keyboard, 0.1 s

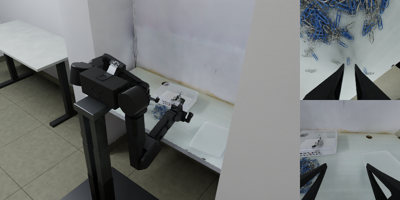R 228 1094 1461, 61 36 71, 76 -1 -65, 99. L -38 1184 1621, 0 100 0, -25 0 -97, 27. Camera 1214, 0 56 83, 100 0 0

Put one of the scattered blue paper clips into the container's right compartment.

R> x1 L> f1
